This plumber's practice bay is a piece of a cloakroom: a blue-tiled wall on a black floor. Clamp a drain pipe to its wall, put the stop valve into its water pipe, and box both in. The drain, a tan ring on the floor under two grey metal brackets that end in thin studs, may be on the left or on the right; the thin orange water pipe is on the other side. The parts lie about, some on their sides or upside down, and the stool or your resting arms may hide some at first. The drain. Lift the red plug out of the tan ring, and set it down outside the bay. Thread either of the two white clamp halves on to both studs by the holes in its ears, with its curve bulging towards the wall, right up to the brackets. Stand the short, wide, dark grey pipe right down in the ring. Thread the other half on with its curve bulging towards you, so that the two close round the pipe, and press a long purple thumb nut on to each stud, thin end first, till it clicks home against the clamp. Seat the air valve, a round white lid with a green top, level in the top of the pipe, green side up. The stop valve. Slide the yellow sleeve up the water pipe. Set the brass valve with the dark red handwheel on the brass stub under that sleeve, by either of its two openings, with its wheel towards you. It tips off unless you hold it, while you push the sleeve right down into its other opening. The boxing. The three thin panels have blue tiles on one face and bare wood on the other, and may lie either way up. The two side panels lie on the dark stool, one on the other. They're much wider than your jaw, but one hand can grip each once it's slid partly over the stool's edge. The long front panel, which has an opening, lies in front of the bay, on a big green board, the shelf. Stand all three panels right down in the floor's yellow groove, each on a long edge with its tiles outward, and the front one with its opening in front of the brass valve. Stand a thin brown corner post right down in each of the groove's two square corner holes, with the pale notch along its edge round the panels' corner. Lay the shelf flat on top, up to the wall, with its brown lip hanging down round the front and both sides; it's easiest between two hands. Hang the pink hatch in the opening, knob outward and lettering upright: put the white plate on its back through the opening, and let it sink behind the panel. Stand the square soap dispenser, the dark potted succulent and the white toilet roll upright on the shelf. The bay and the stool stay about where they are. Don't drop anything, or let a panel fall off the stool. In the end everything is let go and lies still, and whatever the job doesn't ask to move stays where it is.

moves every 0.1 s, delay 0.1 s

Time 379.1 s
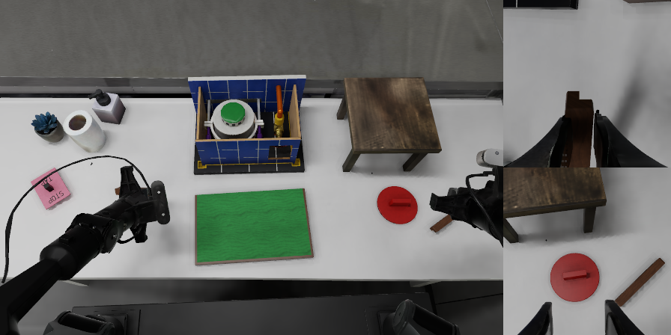C566 R590642301510579561599499486029 L440688317511579561513559421015

hold
hold
hold
L502498502502498498490
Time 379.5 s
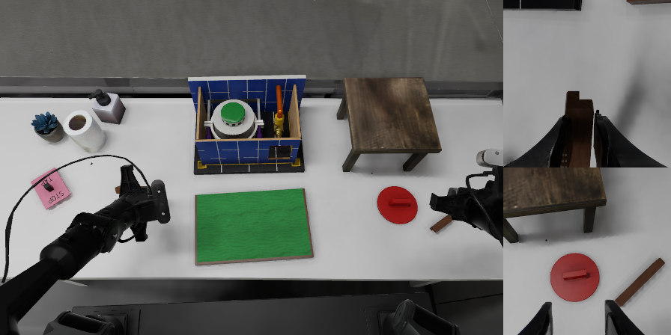C566 R590642301510579561599499486029 L440687318511578561513560421015

L504496504503496495490
L505493505504496494490
L506493505504496493490
L506493505504495492490
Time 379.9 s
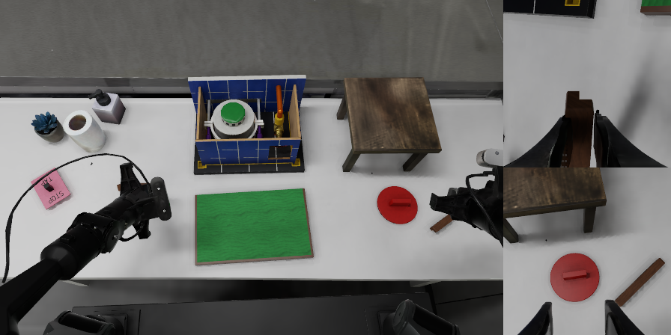C566 R590642301510579561599499486029 L441686319513576564517562423015

L506493505504494491490
L507493504504494491490
L507493503504495491490
L509492503504495490490
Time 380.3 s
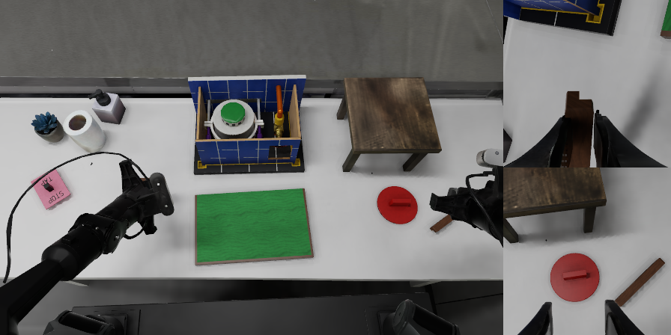C566 R590642301510579561599499486029 L444683322516571569526565428015

L511491503503496488490
L512490503503496487490
L513489502504497487490
L511489503505497488490
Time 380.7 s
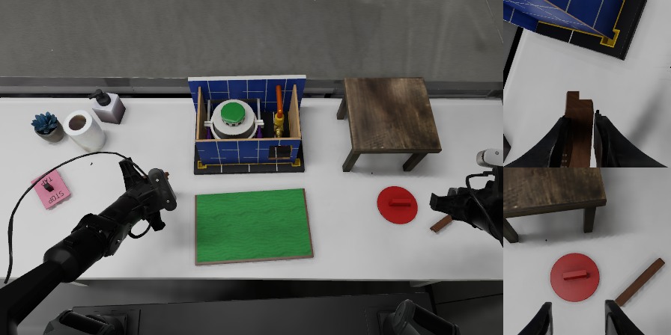C566 R590642301510579561599499486029 L447680323520566573538563432015

L508488504505495488490
L506487505505494489490
L504487506505493489490
L502486506506492488490
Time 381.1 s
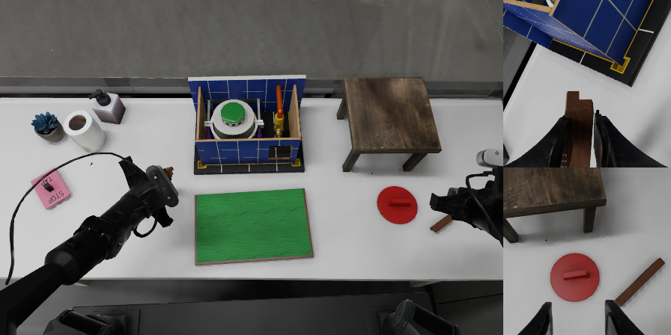C566 R590642301510579561599499486029 L451677325524559577548561438015

L501484507507492488490
L500482508507491487490
L499481508508490487490
L497480508508489486490
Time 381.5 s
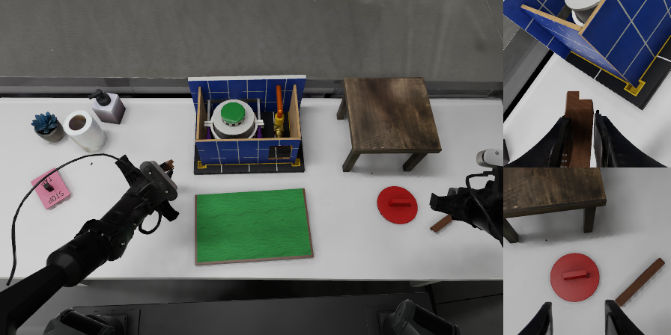C566 R590642301510579561599499486029 L452673327524552582561557446015

L494480508508489487490
L491478508509487486490
L490477508509486485490
L488477507510484483490
